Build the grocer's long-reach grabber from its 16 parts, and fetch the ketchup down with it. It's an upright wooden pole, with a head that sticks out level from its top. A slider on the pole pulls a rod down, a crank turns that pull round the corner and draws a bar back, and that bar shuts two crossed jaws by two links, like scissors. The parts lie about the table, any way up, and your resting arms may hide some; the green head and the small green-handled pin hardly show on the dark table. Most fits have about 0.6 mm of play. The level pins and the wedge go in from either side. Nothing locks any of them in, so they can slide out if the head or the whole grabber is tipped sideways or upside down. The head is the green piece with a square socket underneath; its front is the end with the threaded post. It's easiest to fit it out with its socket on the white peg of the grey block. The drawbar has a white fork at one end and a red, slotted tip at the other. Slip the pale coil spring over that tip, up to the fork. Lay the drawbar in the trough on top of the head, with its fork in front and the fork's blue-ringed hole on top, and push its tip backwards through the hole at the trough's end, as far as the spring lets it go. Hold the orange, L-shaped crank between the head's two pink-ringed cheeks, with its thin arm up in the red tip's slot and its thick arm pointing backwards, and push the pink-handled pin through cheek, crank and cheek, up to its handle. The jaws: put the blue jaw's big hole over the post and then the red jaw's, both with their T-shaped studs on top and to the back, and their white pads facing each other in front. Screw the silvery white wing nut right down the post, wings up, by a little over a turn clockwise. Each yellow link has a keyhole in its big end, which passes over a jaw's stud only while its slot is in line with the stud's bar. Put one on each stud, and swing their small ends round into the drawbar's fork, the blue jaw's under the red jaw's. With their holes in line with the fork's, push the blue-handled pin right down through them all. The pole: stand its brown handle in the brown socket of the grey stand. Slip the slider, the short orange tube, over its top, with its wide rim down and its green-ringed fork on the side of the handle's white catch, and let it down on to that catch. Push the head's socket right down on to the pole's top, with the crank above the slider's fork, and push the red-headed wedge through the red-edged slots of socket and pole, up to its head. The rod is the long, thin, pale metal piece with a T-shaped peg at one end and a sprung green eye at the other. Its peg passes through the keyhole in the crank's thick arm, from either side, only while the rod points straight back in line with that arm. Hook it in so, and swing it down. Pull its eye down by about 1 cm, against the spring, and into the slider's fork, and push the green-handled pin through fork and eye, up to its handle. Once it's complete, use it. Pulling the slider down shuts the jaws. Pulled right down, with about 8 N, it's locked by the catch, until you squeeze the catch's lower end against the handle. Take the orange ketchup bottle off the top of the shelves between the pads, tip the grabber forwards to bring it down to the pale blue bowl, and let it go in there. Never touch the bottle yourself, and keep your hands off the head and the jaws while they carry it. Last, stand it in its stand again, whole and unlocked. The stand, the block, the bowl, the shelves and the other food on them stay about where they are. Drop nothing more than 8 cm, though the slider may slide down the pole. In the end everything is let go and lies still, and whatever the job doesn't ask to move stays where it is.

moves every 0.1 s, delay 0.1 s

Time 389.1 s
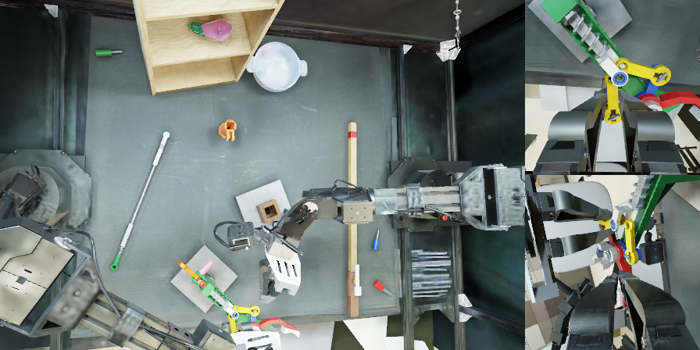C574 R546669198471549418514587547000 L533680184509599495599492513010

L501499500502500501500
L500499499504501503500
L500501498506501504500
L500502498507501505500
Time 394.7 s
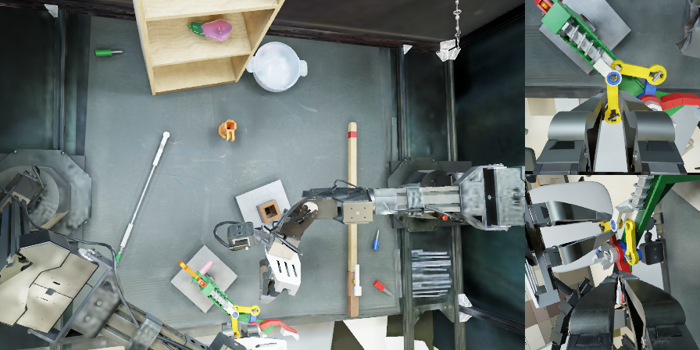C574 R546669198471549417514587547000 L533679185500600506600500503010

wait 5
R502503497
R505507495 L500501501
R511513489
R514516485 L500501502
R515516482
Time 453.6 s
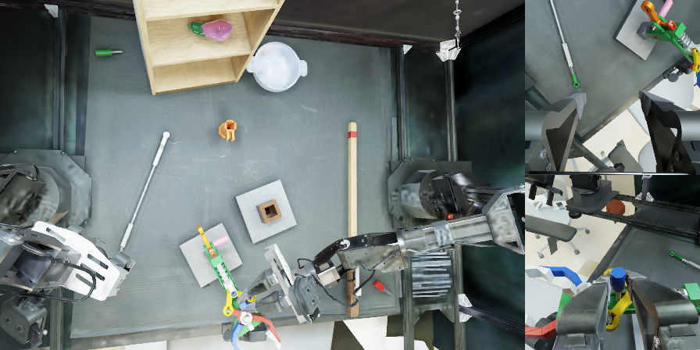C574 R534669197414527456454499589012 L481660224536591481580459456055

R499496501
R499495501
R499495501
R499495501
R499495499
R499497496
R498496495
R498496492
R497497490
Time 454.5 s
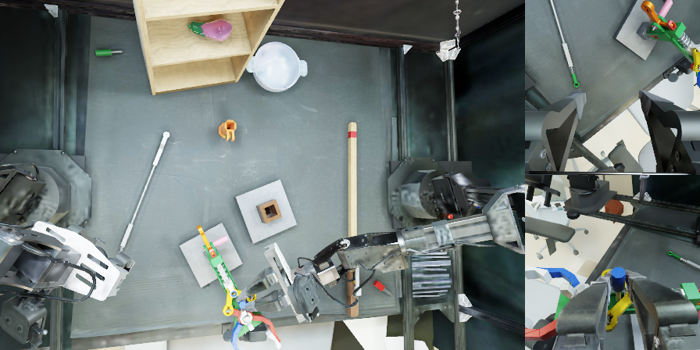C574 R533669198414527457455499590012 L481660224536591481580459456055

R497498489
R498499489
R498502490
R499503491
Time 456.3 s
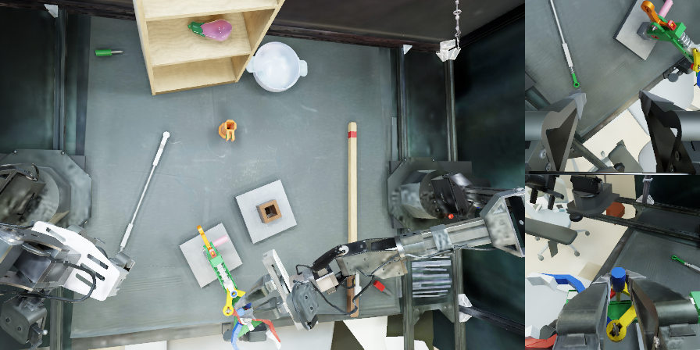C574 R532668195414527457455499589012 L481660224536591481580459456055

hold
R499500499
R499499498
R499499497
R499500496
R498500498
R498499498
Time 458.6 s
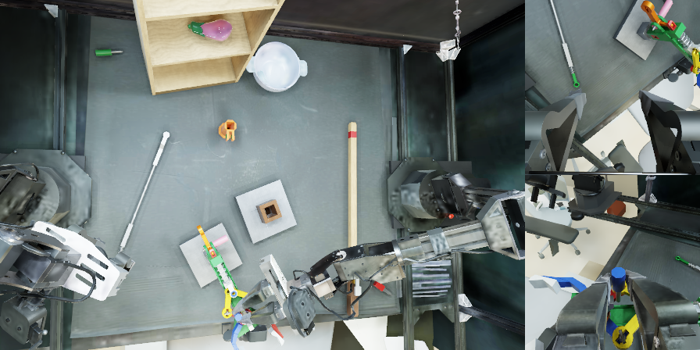C574 R531668192414528457454499589012 L481660224536591481580459456055

R495477506
R492481510
R488484515
R485488519
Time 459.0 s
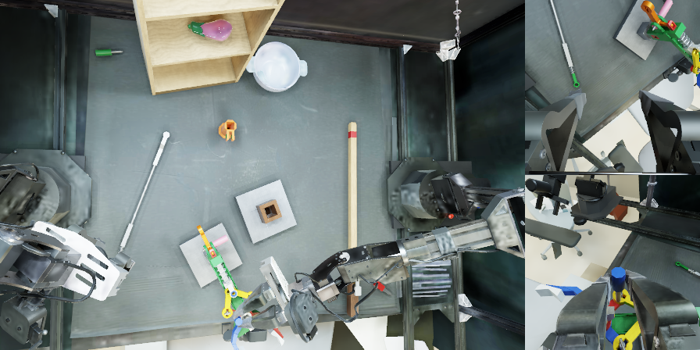C574 R530663192415528456454499589012 L481660224536591481580459456055

R485494519
R487502517
R491508513
R495509509
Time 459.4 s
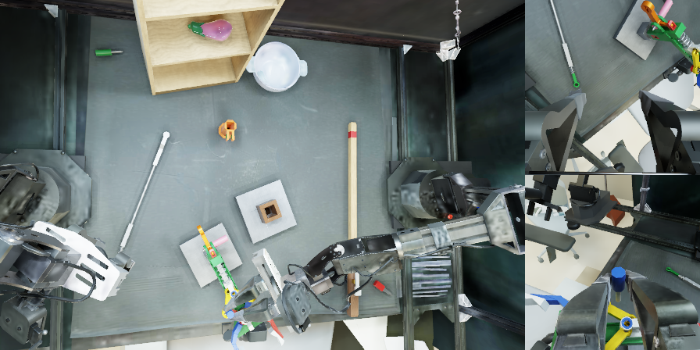C574 R526662197414527456454498589012 L481660224536591481580459456055

R497511507
R498511506
R499512507
R500512507
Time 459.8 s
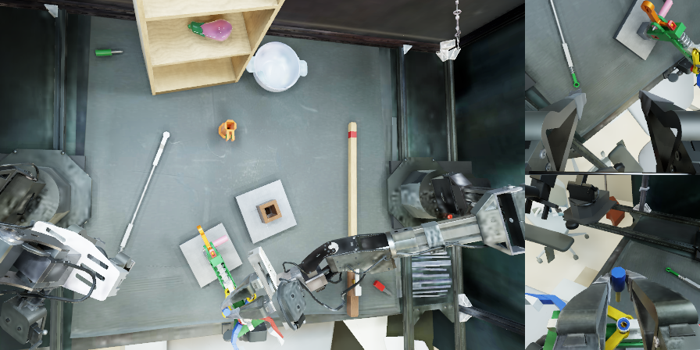C574 R525664197414526456454498589012 L481660224536591481580459456055

R500509507
R500508508
R500506507
R500505507
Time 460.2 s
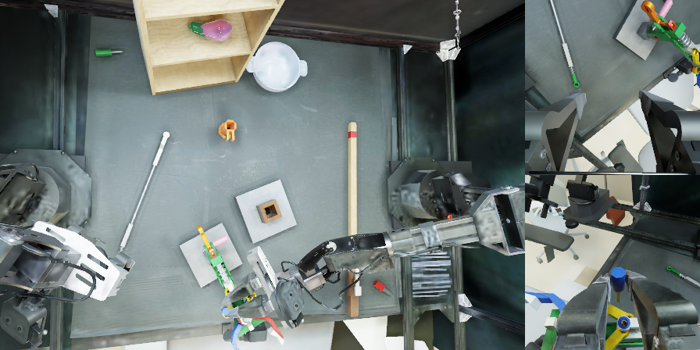C574 R525665197414526456454498589012 L481660224536591481580459456055

R500505508
R500505507
R500505508
R500505507
R500505508
R500505507
R500505507
R500505507
R500505507
R500505507
R500505507
R500502505
R500501502
hold
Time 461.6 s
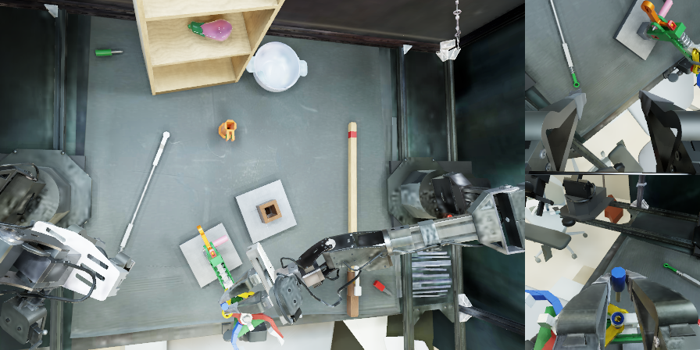C574 R524666199414526457455499589012 L481660224536591481580459456055

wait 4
R501500500
R502500500
R503500500
R504499499
R504498499
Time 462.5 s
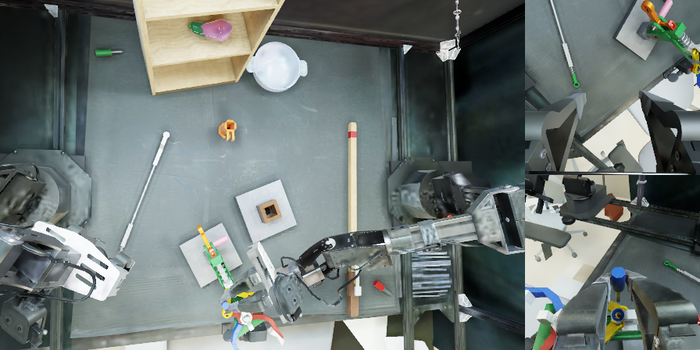C574 R525668199414527457455499589012 L481660224536591481580459456055

R504496498
R504494498
R504493497
R504492497
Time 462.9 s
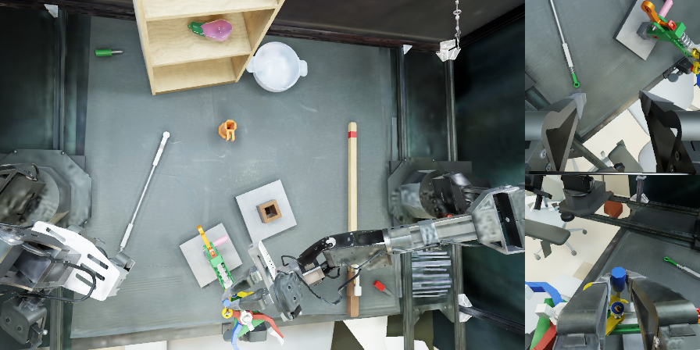C574 R526669199414528457455499589012 L481660224536591481580459456055

R504491496
R505490496
R505491496
R504490496
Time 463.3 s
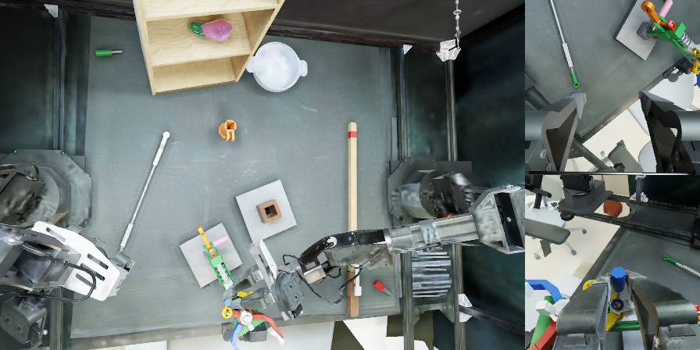C574 R527670200414528458456499590012 L481660224536591481580459456055

R503490496
R503490496
R503491496
R503491496
R502491496
R502490496
R502490496
R502491496
R502491496
R502490495
R502491496
R502490496
R502491496
R502491496
R502490496
R502489496
R502489496
R502488495
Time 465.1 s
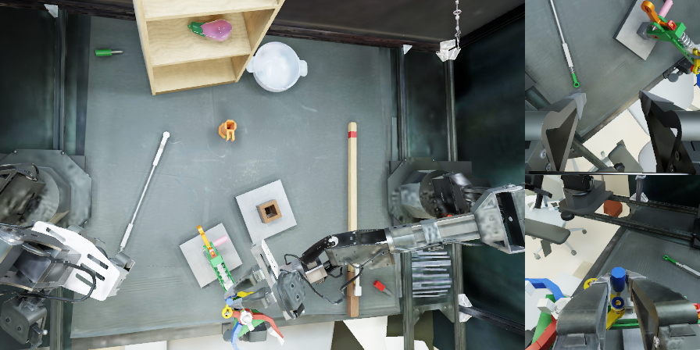C574 R527669200414528457455499590012 L481660224536591481580459456055

R502488496
R501488496
R501489496
R502490496
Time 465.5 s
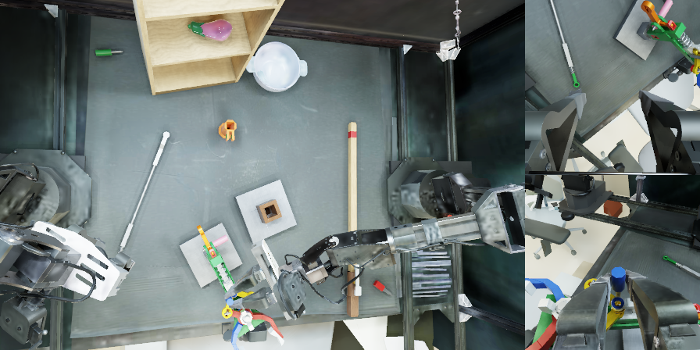C574 R527669200414528457455499589012 L481660224536591481580459456055

R501489496
R501489496
R501489496
R501489497
R501489495
R500492497
R500493497
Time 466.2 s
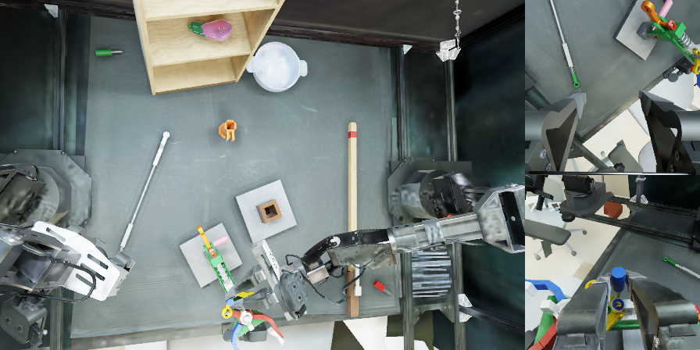C574 R527668200414528457455499589012 L481660224536591481580459456055

R500493497
R500493497
R501494497
R500495498
R500497499
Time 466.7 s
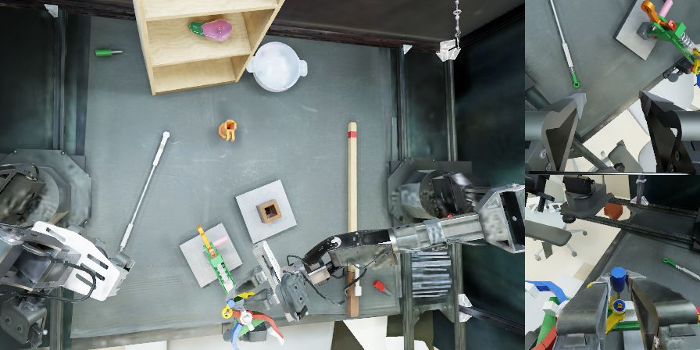C574 R528667199414527457455499589012 L481660224536591481580459456055

R500498500
R500498500
R500498500
R500498500
hold
R499498500
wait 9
R499499500
R499498500
R498495501
R498492501
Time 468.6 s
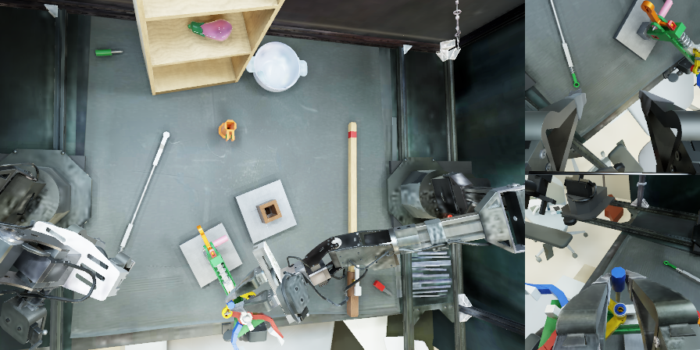C574 R527666199414526457455499589012 L481660224536591481580459456055

R499487502
R501485502
R504485504
R506488506
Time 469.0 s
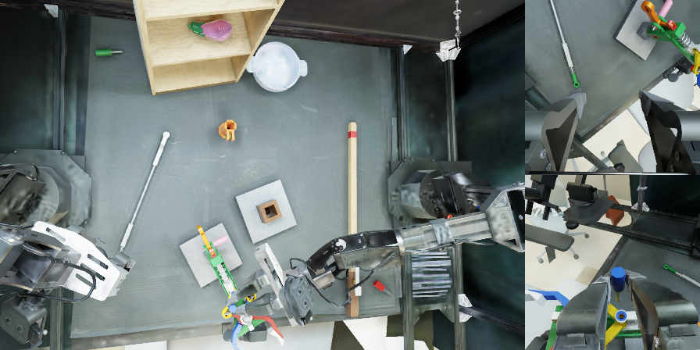C574 R527661199414526456455499589012 L481660224536591481580459456055

R508495507
R509502508
R507511508
R504514508
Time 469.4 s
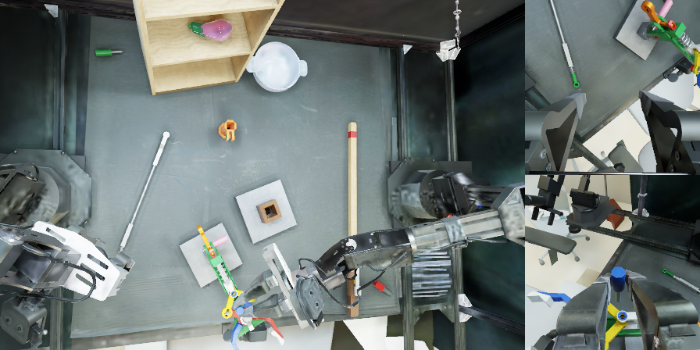C574 R530657199414525456454499589012 L481660224536591481580459456055

R502514507
R501513506
R501512505
R500511506
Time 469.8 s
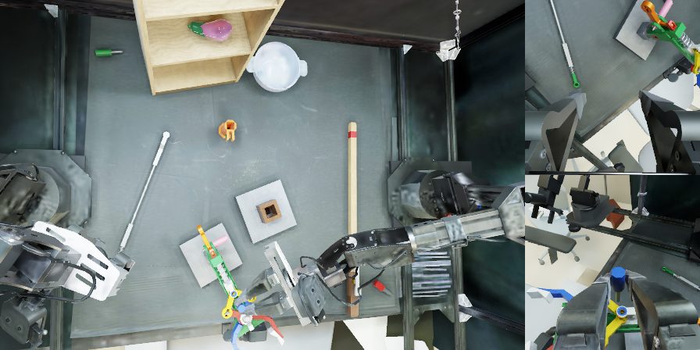C574 R531658200414525456454499589012 L481660224536591481580459456055

R500511506
R500512506
R500511505
R500511506
R500510504
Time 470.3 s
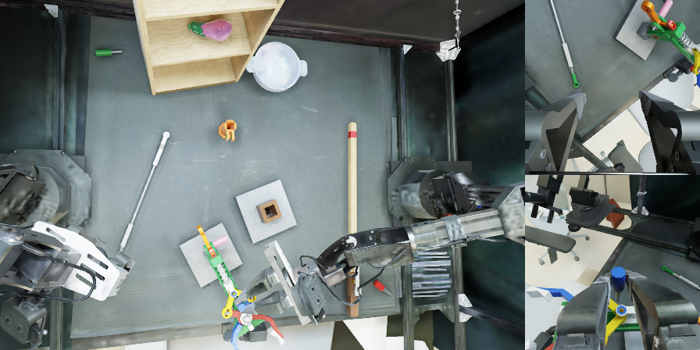C574 R531658200414525456454499589012 L481660224536591481580459456055

R500510503
R500509503
R500509503
R500509503
R500509503
R500509503
R500509503
R500506502
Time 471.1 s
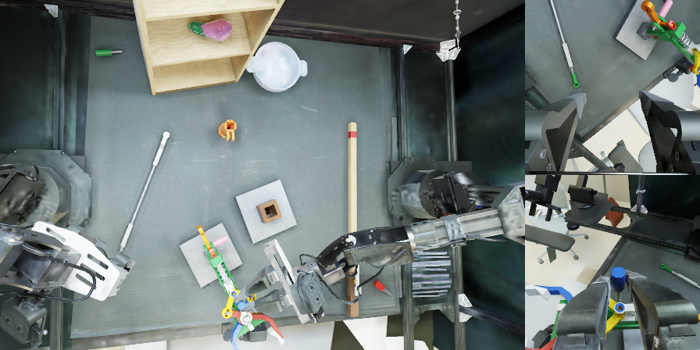C574 R531659201414525456455499589012 L481660224536591481580459456055

R500504500
R500503500
R500503500
R500502500
R499502500
R500503500
R500502500
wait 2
R500503500
R500504500
R500506500
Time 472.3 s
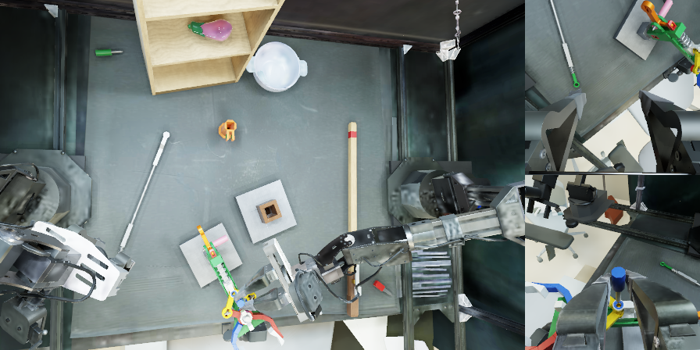C574 R531661201414526457455499589012 L481660224536591481580459456055

R499509500499501500490
R499508500
R500508499
R500508499
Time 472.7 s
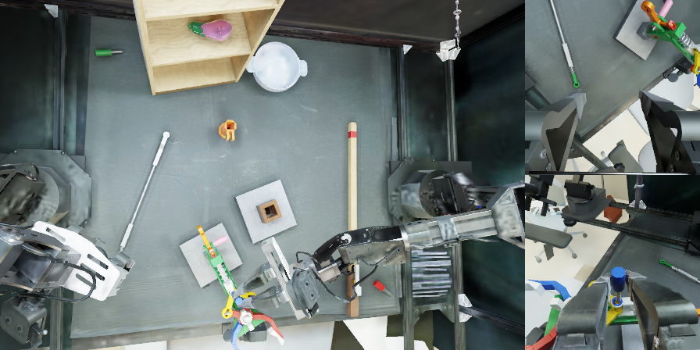C574 R530663201413526457456499590012 L481660224536591481580459456055

R500508498
R500509499
R501511500
R500509500
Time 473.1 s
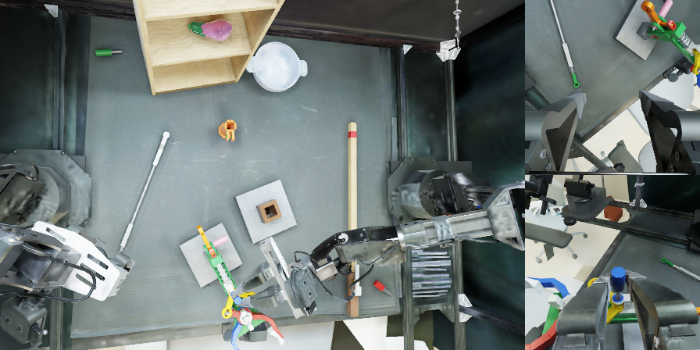C574 R530665201413526457455499590012 L481660224536591481580459456055

R500508500
R500508500
R500507500
R500508500
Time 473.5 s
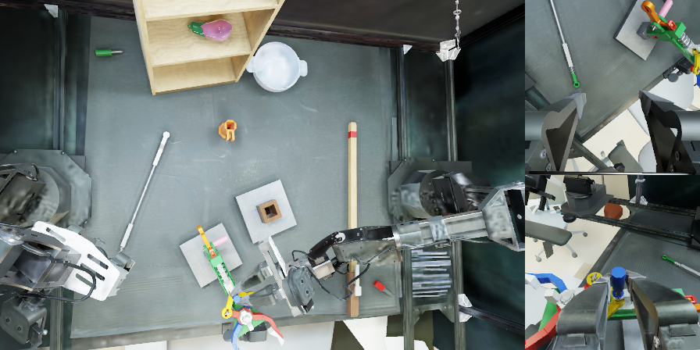C574 R530668201413526457455499590012 L481660224536591481580459456055

R500508500
R500506500
R500506500
R500503500
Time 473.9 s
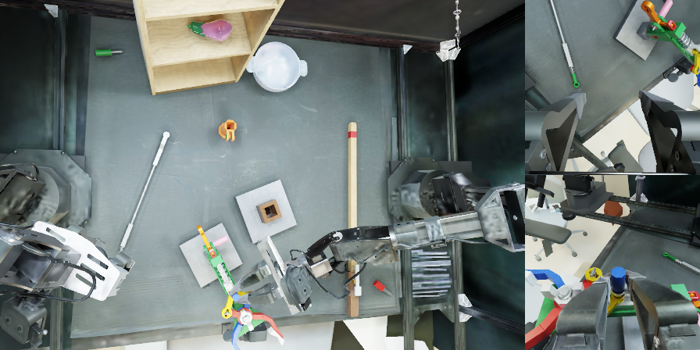C574 R530671201413526457455499589012 L481660224536591481580459456055

R500502500
hold
hold
R500501500500500499514
R500501500500500499510
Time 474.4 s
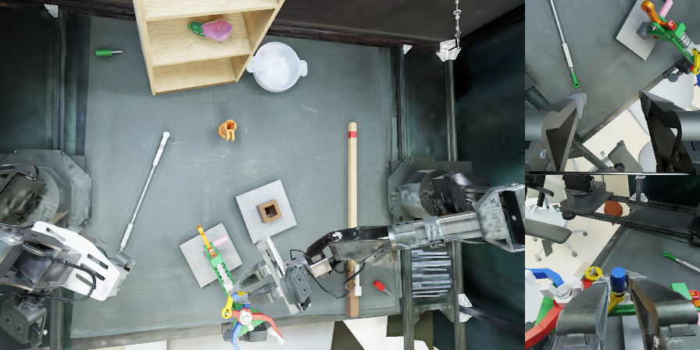C574 R530671201413526457455499589013 L481660224536591481580459456055

R500502500500499500507
hold
hold
hold
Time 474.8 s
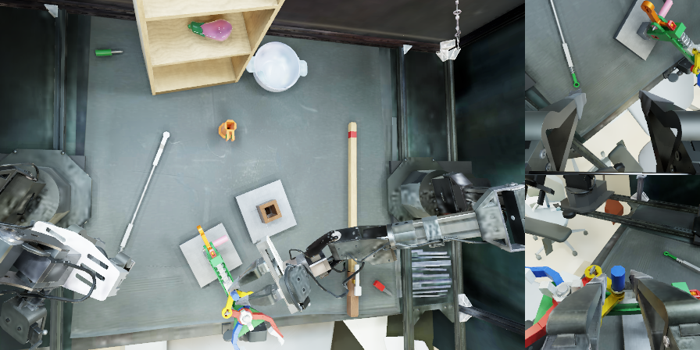C574 R530672201414526457455499589022 L481660224536591481580459456055

hold
hold
hold
hold
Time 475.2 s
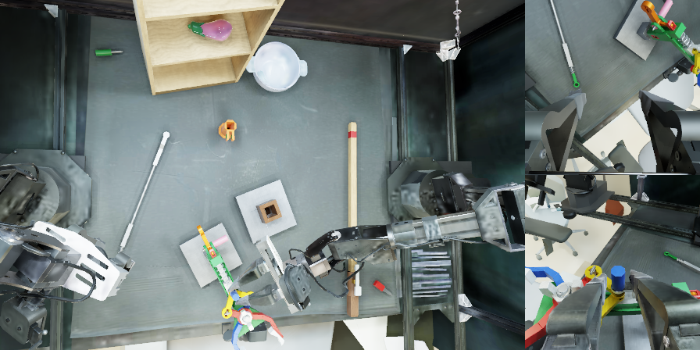C574 R530672201414526456455499589022 L481660224536591481580459456055

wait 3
R503499502
R507498503
R516493508500501499500
R524489512
R528483515493506495518
R530481516486510491518
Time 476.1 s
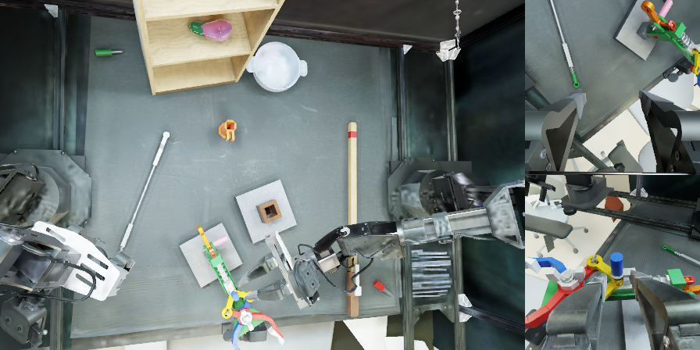C574 R535671203414527457455500589022 L481660224536591481580459456055

R528479515477516485510
R528480513472520480500
R530484507469521477500
R534489502468520476500
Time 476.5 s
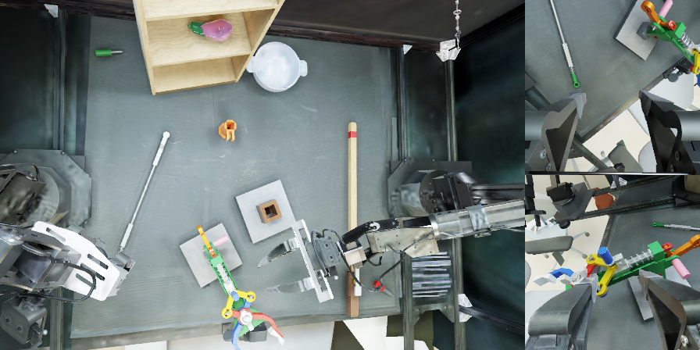C574 R545664211412534468480536591039 L481660224536591481580459456055

R538500500469520474500
R541510500471520472500
R546523499473520470500
R549530499476519468500
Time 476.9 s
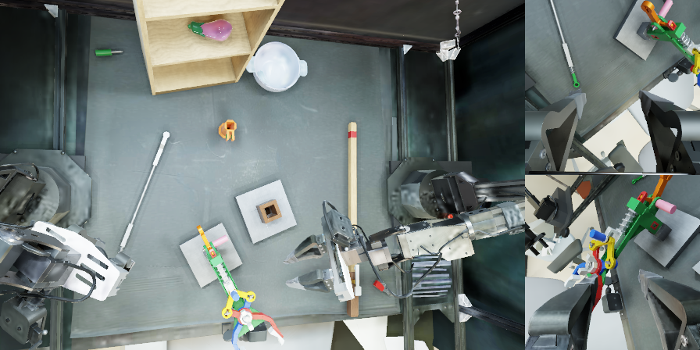C574 R557664213418551474522569568039 L481660224536591481580459456055

R554538499481518466500
R558544498482518464500
R563547497485517462500
R566547497488517462500
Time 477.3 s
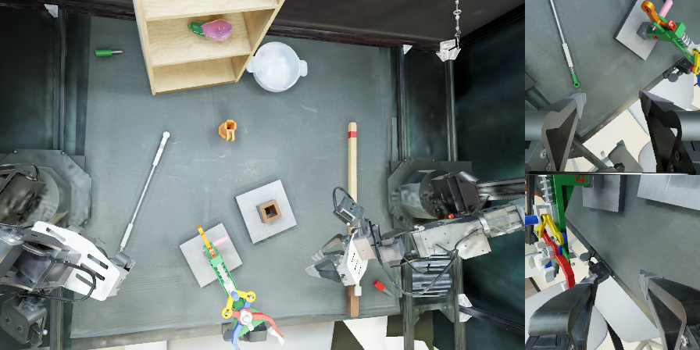C574 R575677213439575476566565538039 L481660224536591481580459456055

R569545497490516462500
R572541497492516462500
R570533497494515464500
R567528497495513466500
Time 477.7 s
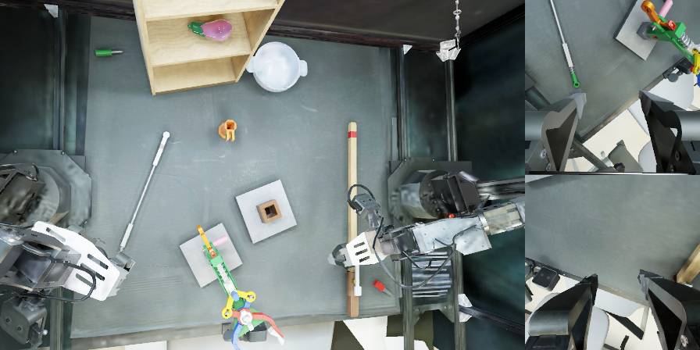C574 R598691214472593475594532511039 L481660224536591481580459456055

R555520497497509473500
R543514497498507479500
R527508498499503487500
R515505499500500493500
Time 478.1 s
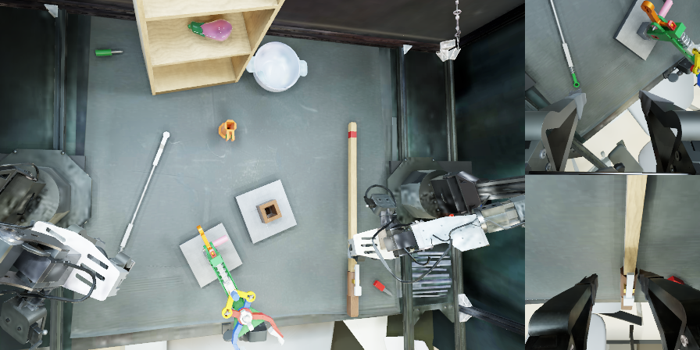C574 R614697213496596473600503497039 L481660224536591481580459456055

R509504499501499497500
R506503499
R506503499500498498500
R506503499500498498500
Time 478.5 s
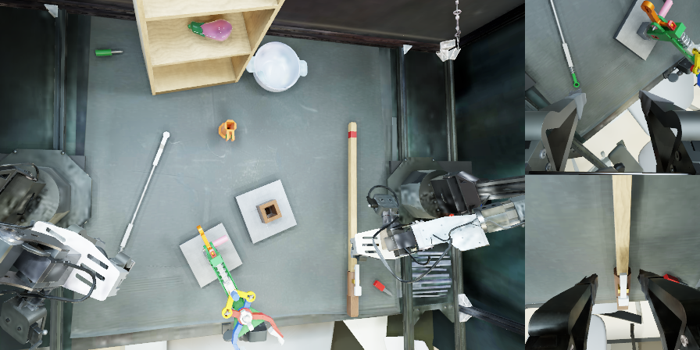C574 R615697213498596473600501495039 L481660224536591481580459456055

R506503500501498498500
R506504500501497498500
R506503500501497498500
R506503500501498498500
R506503499501498498500
R505503499501498498500
R506503500501498498500
R506509498501498498500
R506514497500498498500
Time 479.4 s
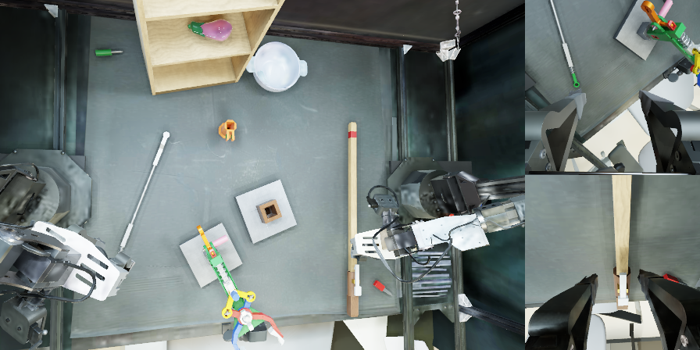C574 R615697213498596473600501496039 L481660224536591481580459456055

R507523496500497498500
R508529495501497498500
R508527494501497498500
R507523494501497499500
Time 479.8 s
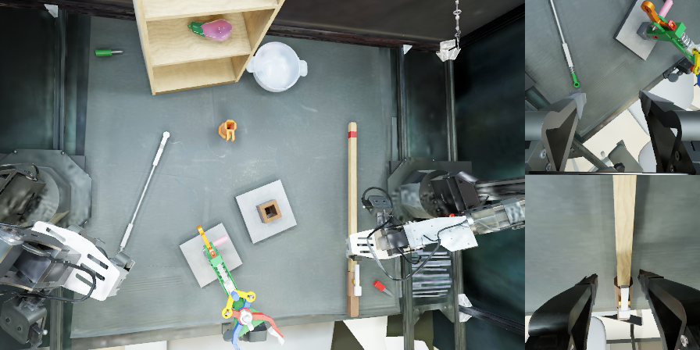C574 R615703212498596472600501496039 L481660224536591481580459456055

R507520496501497498500
R508519496501497498500
R508515497501498498500
R508512497501498498500
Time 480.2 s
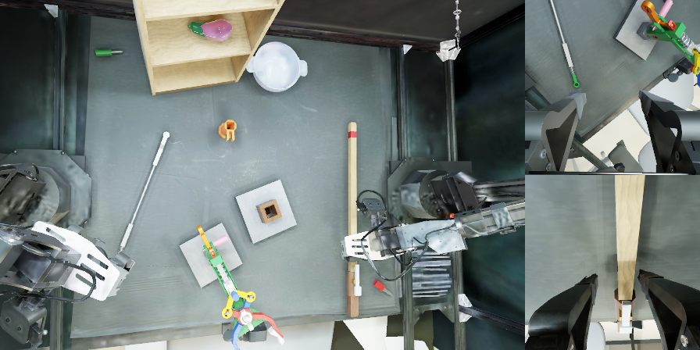C574 R615709210497596472600502496039 L481660224536591481580459456055

R508509499501498498500
R508507499501497497500
R508505500501497497500
R508504500501497497500
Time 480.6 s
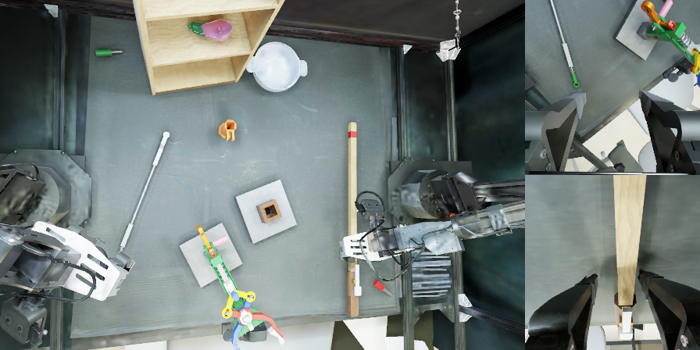C574 R615711210497596473600502496039 L481660224536591481580459456055

R507504499500498498500
R507504499500498498500
R506504500501498498500
R507504500501497498500
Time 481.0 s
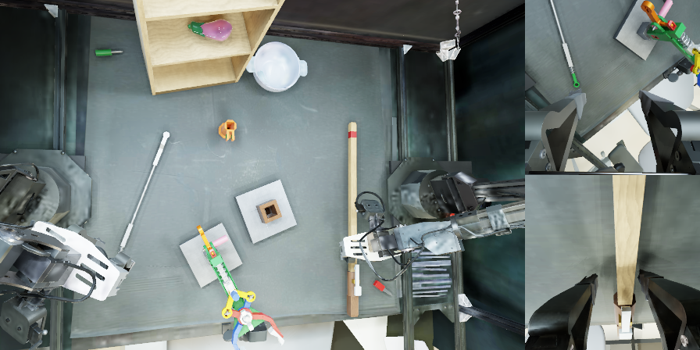C574 R615711209497596472600502496039 L481660224536591481580459456055

R508504501501498498500
R508504501501498498500
R507504500501498498500
R507503500501497498500
R507503500501497498500
R507503500501498498500
R506503500501498498500
R507503500501498498500
R507503500501498498500
R507503500501498498500
R507503500501498498500
R507503499500498498500
R507503499500498498500
R507503500501498498500
R507503500501497498500
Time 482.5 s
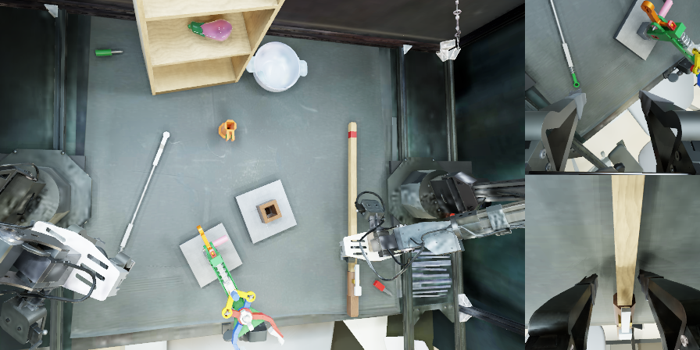C574 R616711209497596472600502496039 L481660224536591481580459456055

R507503500501497498500
R507503500501498498500
R506503500501498498500
R507503500501497498500
R507503500501498498500
R506503500501498498500
R507503500501498498500
R507503499500498498500
R507503499500498498500
R507503500501498498500
R507503500501497498500
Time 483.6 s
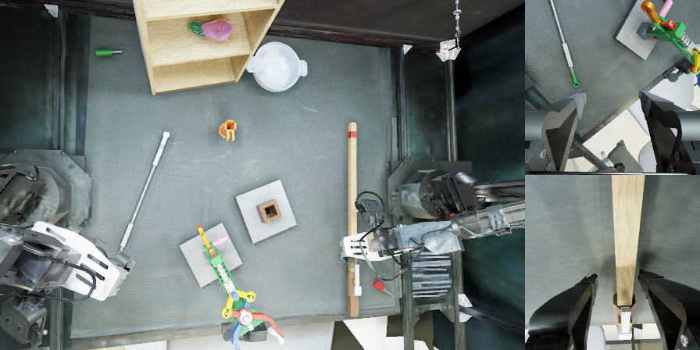C574 R616711210497596472600502496039 L481660224536591481580459456055

R509505500501496497500
R512506500501495496500
R511506500501496496500
R510505500501497497500
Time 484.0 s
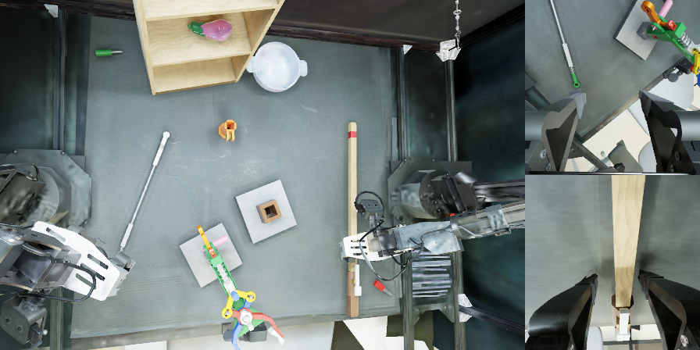C574 R616711210498596472600501497039 L481660224536591481580459456055

R509505500501497497500
R509504500501497497500
R509504500501497497500
R508504500501498497500
R508504500501498498500
R508504500501498498500
R507504500501498498500
R507504500501498498500
R508504500501498498500
R508504500501498498500
R508504500501498498500
R508504500501498497500
R507503500501498498500
R507503500501498498500
R507503500501497498467
R507503500501497497467
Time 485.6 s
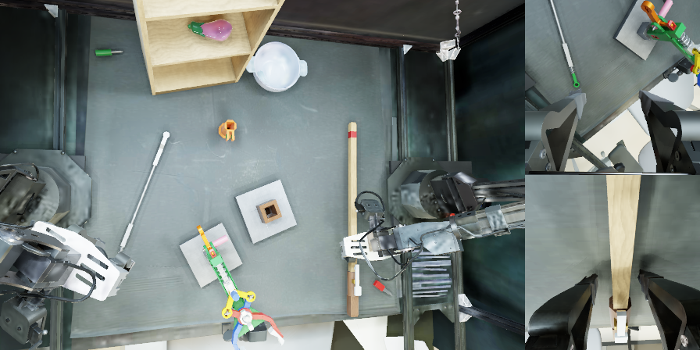C574 R617712210499596473600501498033 L481660224536591481580459456055

R508504500501498497481
R507503499501498498492
R507504500501497498492
R507504500501497498492
R507503500501498498490
R507503500501498498490
